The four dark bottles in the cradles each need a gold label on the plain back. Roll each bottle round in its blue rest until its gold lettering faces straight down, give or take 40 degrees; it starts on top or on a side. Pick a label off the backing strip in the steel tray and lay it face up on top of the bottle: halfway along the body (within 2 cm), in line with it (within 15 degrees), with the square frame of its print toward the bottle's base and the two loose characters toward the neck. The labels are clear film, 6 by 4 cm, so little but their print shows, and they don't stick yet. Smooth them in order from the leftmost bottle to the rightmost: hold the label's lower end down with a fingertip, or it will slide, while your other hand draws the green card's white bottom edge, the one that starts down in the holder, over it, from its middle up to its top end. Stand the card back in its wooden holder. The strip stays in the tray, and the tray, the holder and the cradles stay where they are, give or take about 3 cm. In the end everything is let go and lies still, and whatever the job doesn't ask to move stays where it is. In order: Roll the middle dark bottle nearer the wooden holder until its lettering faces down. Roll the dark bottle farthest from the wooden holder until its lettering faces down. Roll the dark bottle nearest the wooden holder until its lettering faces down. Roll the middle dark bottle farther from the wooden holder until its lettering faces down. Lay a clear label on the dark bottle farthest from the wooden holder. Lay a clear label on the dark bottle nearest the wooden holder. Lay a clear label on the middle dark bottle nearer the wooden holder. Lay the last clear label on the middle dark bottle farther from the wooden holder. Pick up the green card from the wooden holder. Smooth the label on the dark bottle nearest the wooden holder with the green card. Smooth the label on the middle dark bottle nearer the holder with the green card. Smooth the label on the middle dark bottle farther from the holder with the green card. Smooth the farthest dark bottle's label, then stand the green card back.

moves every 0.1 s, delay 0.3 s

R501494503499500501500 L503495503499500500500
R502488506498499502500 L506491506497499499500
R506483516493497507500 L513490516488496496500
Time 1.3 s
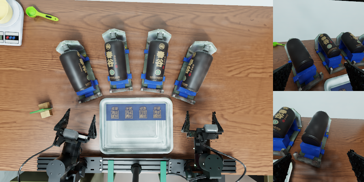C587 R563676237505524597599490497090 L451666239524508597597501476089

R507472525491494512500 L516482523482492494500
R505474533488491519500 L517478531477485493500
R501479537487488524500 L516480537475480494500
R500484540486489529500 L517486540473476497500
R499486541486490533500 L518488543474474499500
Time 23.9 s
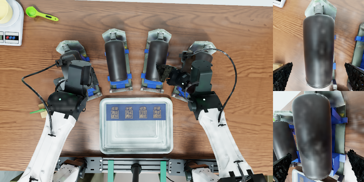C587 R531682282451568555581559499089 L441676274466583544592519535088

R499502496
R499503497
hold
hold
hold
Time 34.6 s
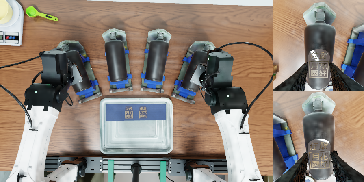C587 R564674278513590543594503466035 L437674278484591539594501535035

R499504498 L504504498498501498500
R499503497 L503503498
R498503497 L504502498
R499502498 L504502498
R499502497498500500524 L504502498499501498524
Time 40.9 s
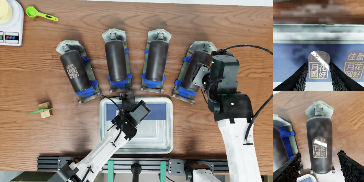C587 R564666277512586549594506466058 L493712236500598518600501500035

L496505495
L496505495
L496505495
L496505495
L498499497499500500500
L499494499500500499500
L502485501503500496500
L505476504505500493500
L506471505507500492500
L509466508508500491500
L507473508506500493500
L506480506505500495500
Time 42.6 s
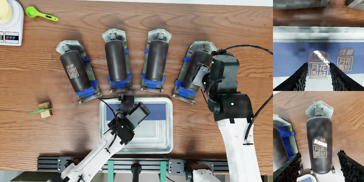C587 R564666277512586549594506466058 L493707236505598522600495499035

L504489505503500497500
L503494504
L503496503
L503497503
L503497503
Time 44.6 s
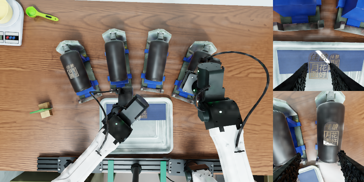C587 R552668270507588547596507473058 L493691246508596527600491503035

R447533462492491503500 L475482559503498509500
R448535463492492502500 L475482561504497509500
R449539462491492501500 L476488557504497509500
R451544462490493499500 L478495553503497509500
R458548465490494498500 L482508537500499508500
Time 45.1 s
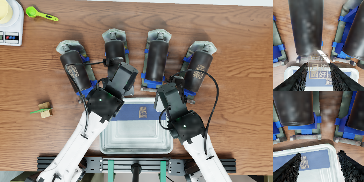C587 R526683251495593536599509492058 L486672274504592538599492509035

R464548469490495497500 L486518524499499507500
R478539479493498497500 L490520511497500506500
R488531486495500497500 L494516506498500505500
R497520492496501498500 L495513505498500504500
R500514495497501498500 L495513505498500504500
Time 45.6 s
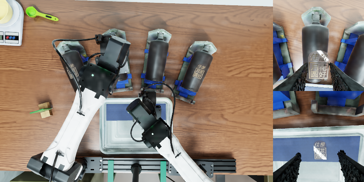C587 R507698239491596527600509503058 L481669289499591542599496512035

R501511497498501498500 L495513505498500504500
R501510497497500497500 L495513504498500504500
R501510497497500497500 L496512503498500503500
R501510497498500497500 L497507502
R500506497 L498503501
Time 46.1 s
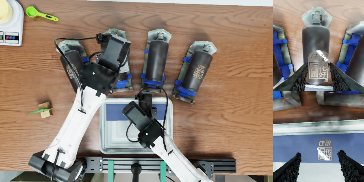C587 R506701238491596526600509502058 L481670289498591542599497512035

R500503499
hold
hold
hold
hold
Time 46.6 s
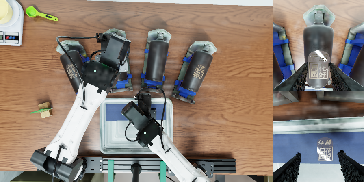C587 R506703237492597524600507502058 L480672290496591541599500511035

hold
hold
hold
hold
hold
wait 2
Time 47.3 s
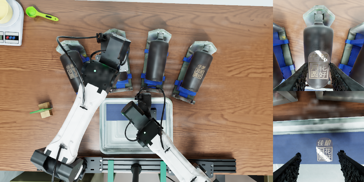C587 R506704237493597524600507502058 L480672290496591541599500511035

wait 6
R505508500498499498494 L500508499498499500500
R511517500496499497494 L500515499496499501500
R511522497495499495500 L500519499495499501500
R510522495495499495500 L500519499495499501500
R508519494495498496500 L499513499496499500500
R507516494496498496500 L500508498
R503510494497498498500 L500504498
R498506493 L500503498
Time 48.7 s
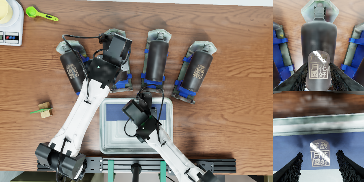C587 R509709236498598519600502501053 L480678290494593537599502512035

R498504494 L500503498
R499504495 L501503498
R499504495 L500503498499499499524
R499504495 L501503498499499499524
R499504495 L500502498499499499512
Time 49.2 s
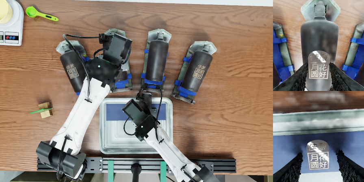C587 R509712236500598517600500501053 L479678290493593537599502512035

R500504496
R500504496
R500504496
R500504496
R500504496
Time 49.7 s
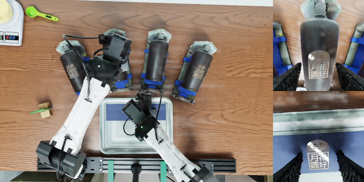C587 R509712236500598518600499501053 L479679290494593536599502512058

R500504496499500500479 L500488499503500500500
R500504496499500500479 L500476499505500499500
R503504496498500500490 L499463498508500497500
R504504496 L499449497512500496500
R504504496 L485449487510492497500
R504504497 L471457478506484499500
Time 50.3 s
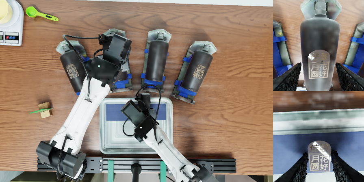C587 R508712236499598518600500502035 L479679290494593536599501513058

R503498499500501500507 L453476468501470503495
R502493500501501502500 L442490465499459506495
R499484503504501504500 L437497463501453508493
R496475505506500507500 L435497463504450509495
R494470507507500508500 L434496462507450511493
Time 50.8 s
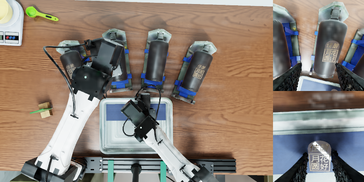C587 R508712236499598518600500502035 L470669282488593536595501530055

R491464511509501509500 L434496463509450513495
R493469511508501508500 L434498462510451516494
R495476510506501506500 L434501461511452518500
R496481508505501504500 L433503461513455520500
R497483508505501504500 L433504461514457522500
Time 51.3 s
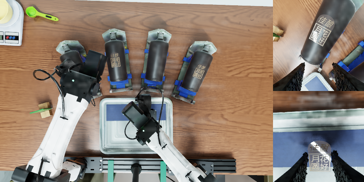C587 R507708235495598521600505503035 L445675266458590514559516579045

R497483508505501504500 L433506461514460524500
R497483508505501504500 L434508462514463526500
R497485507504501503500 L440511468514469525500
R498490505503501502500 L445513473512475524500
R499494504 L460510482508485518500
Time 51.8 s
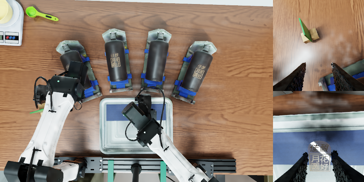C587 R507705236493597522600507503035 L418683247436576486501519598042

R499496504 L473508488504492512500
R499497503 L485501496502498508500
R499497503 L492497499500501506500
R500497503 L495495501500502505500
R499497503 L496495502500501504500
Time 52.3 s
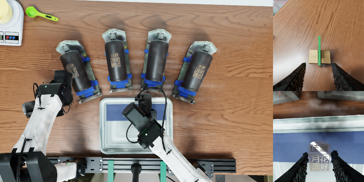C587 R506703236491597524600509503035 L401691238428565475470503595042

R499498503 L496494502500501504500
R499498502 L496494502500501504500
R499499502 L497495502500501503500
L498496501
L499497501
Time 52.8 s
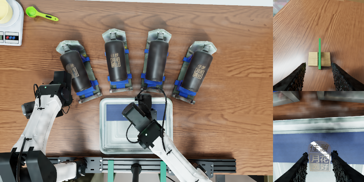C587 R506703237491596525600509503035 L400691238427563476470502595042

L500498501
hold
hold
R502492504 L497505499
R503483508 L493511498
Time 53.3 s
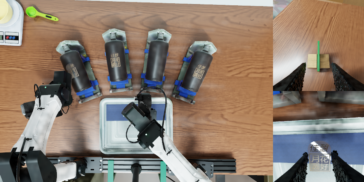C587 R506702237490596526600509502035 L399690238425562476471502596042

R506469525503501501500 L489518495
R508458540505500502500 L488521491496500499500
R511455551507500502500 L490520490495501499500
R512457555508499502500 L492517492495502499500
R513465555507499500500 L495511493495502499500
R514473555505499499500 L496508494495502499500
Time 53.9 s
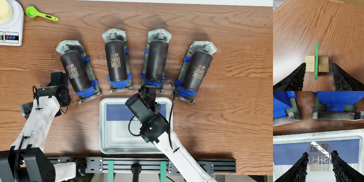C587 R509692247492596528599510497035 L396695238425562477469498595042

R515481556504499497500 L498506495497501499500
R515485557504499496500 L499505495497501499500
R513490554504499496500 L499505496
R513496551504499496500 L499505496
R509508535502499496500 L499505496498501499460
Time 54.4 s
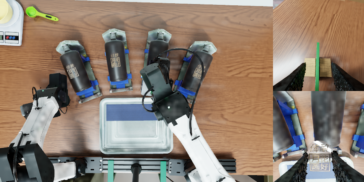C587 R518671275492590543599513491035 L394697237425562476470500595042

R506518522500498496500 L500503496498501499460
R500519510498497496500 L500502498498500500484
R498516507498497497500
R498512505499497498500
R498512503499497498500
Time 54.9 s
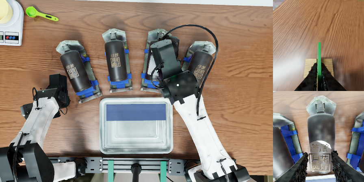C587 R522669288495588548599511489035 L394698236425562476471502596003

R498512503498498498500
R498512503498498498500
R498511502
R499507501
R499502501
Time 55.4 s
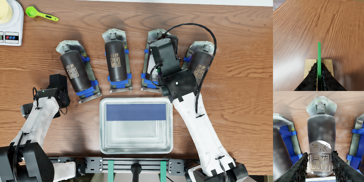C587 R522670289495588547599511490035 L394698236425561476471502596004

hold
hold
hold
hold
hold
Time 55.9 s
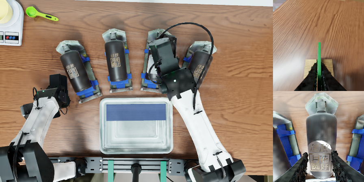C587 R522672289496589546599509491035 L394698236425561476471502596004

hold
R499507500498501499500
R499515500496502498500
R500520499495502497500 L501496500502500499497
R500520497494503497500 L501490499503500499497
R501514497495503497500 L502480498506500500497
R501508497497503498500 L502471498508500500497
R500503497498503499500 L501463497510500501497
R500503496498503499500 L501463498511500501497
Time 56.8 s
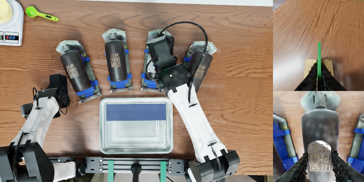C587 R522678290499591542599505490035 L394698236425561476471502596004

R500503496 L506462504504504495497
R500503496 L511462509497509490497
R499503495498502500524 L516463521491518480497
R500503495498501500524 L521464528488526472497
R499502496499501500512 L524468529486535467497
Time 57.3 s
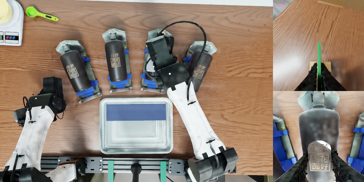C587 R523679291500591541599505489035 L395687234426564478472500596004

R499502496 L526473528486540465497
R499490497501500501500 L527475525488544465497
R500479497504500502500 L528475525490547466497
R501465498508500504500 L528476525494551468497
R500450498511500505500 L529477525498553469497
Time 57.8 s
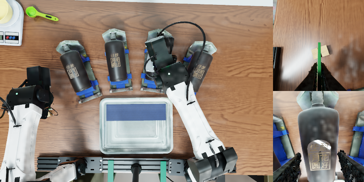C587 R523679290501591540599504487058 L402677242446583483508525597004

R488445495513492502500 L529478524501555471497
R475448492514485499500 L530477524504556472497
R459459488517472492488 L530478525509557475497
R451467488520463487488 L530479526512558476497
R451475485522458482482 L530479525516558479497
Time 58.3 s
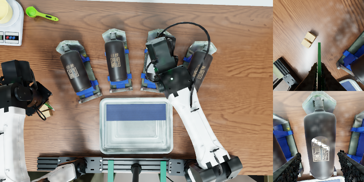C587 R521671289499589545599506490058 L410672250477597496568519571004

R455485482521457478487 L531477526520558480497
R458491482523458475482 L531476525524558483497
R458492482524458473488 L531474527528557485497
R457491481526459472484 L530474527533556487497
R456490482528460471489 L530473528536555488497
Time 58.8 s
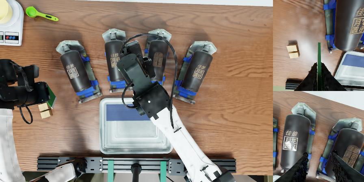C587 R497664286486576563593488535032 L419668257509599511599490513004

R456492483530461470490 L530474526539554491497
R455495483531463469494 L531476524541552492497
R454502484532465468492 L531478521543550494497
R453512485533467466500 L532481517543548494497
R451525486533470464500 L530483514542543496497
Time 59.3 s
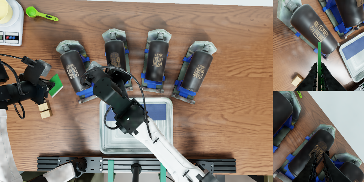C587 R473662280469557576556447563007 L427664266536588529583484447004

R451530486534472462500 L528484513541538496497
R455530489533476465500 L523488508532528496497
R458527492532479469500 L519490505524520496497
R471521498523486477500 L514490502515513496497
R480514502516491484500 L511489501510508496497
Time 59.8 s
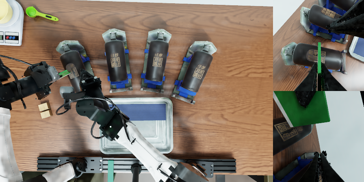C587 R447665274451533581505409540000 L435662273560568543541520411004

R488498504511495492500 L509489500507505496497
R493488504508497497500 L508489500505504495497
R495487502505498499500 L508489500505503495497
R496489501504498500500 L508489500504503495497
R497490501503498501500 L507490499503502496497
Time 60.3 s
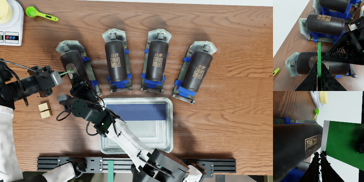C587 R440675274448530580481405524000 L437662274564564544534528410004

R497491501503498501500 L504492500503501498497
R497492501502498501500 L503494499
R498494500 L502496499
R498496500 L501497499
R499497500 L501496499
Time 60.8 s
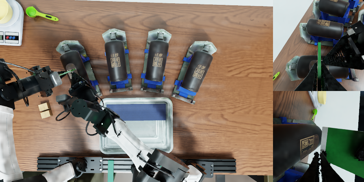C587 R439673274448529580480404521000 L439660274567560544533529410004

R499498500 L501496499
R500498501 L500497500
R500498501
hold
hold
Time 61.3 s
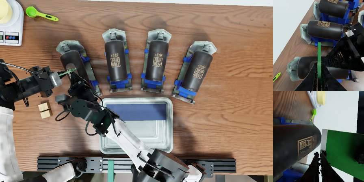C587 R439673274447528580480404520000 L439659273567559545533530410004

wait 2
R501506497499502499500 L501501505499501501497
R501513494497504498500 L502502510499502503497
R501519494496504497500 L500508512497502502497
R500525494496504496500 L499515513495502501497
R501527497496503496500 L498521510493501499497
R503530499496503496500 L498521509493501499497
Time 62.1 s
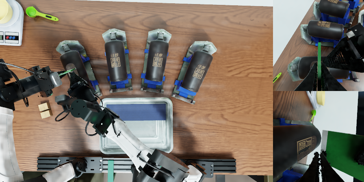C587 R438673274447528580480404520000 L439659274567559544532531410004

R502524499497502496500 L498520504493500497497
R500519499498500496500 L498520500493499496497
R500515499499500497500 L498518500494499496497
R500513499499500497500 L500518499494500496497
R500512499499500497500 L501518499494500497497
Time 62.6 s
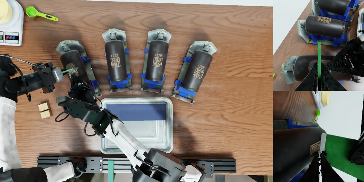C587 R437678273448531580477405522000 L439665276568561540532525409004

R500512499499500497500 L501518499494500498497
R500511499 L500518499494500498497
R501512499 L500518498494500498497
R501511499 L499518498494500499497
R501508499 L499518498494500499497
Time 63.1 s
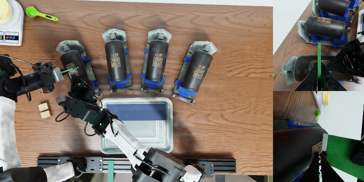C587 R437678273448531580477405522000 L439665276569560540533524409004

R501508499 L499518498494500500497
R501508499 L499518498494500500497
R501507499 L500518498494500500497
R501507499 L500518498494500500497
R501507499 L500518498494500500497
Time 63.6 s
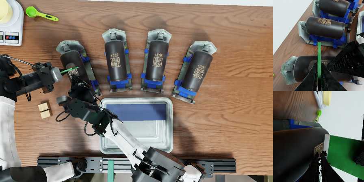C587 R437679273449532580476405522000 L439665276570559541533524409004

R501507499 L500518498494500500497
R501507499 L500518498494500500497
R501507499 L500518498494500500497
R501506499 L500518498494500500497
R501506499 L500518498494500500497
R501506499 L500518498494500500497
R501506499 L500518498494500500497
R501506499 L500518498494500500497
R501506499 L496512504498500502497
R501506499 L492506510501499504497
R501506499 L491505514501499504497
R501506499 L490504517501499504497
R501506499 L489503520501500504497
R501506499 L488502520501500505497
R501505499 L488502520501500505497
R501505499 L488502520501500506497
R501505499 L489502515501500506497
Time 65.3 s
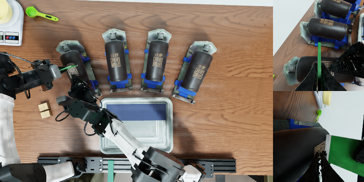C587 R437679273449532580476405522000 L438664279571558541534523409004

R501504499 L489502514501500506497
R501505499 L490503514500500506497
R501504499 L490503514500500506497
R501504499 L491502513501500505497
R501504499 L492501512500500504497
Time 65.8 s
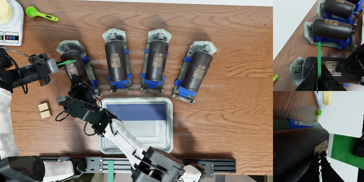C587 R437679273449532580476405522000 L436663283571558541534523409004

R501504499 L493502511500500504497
R501504499 L494502509500500504497
R501504499 L495503507500500504497
R501504499 L495503506500500504497
R501504499 L495503505500500504497
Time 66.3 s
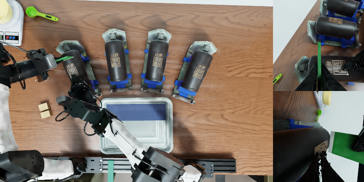C587 R437679273449532580476405522000 L435663287570558542534524409004

R501504499 L500500500500500500497
R501504499
R501504499
R501504499
R501504499
R501504499
R501504499
R501504499
R501504499
R501504499
R501504499
R501504499
R501481499502500503500 L501487497504500502497
R501457499504500507500 L502473495507500503497
R503442499505500509500 L503463492510500504497
R504427498507500512500 L505455490512500505497
R503429498507500512500 L504463492510500503497
R503431499507500512500 L503477494506500502497
R502438499507500511500 L502488497503500500497
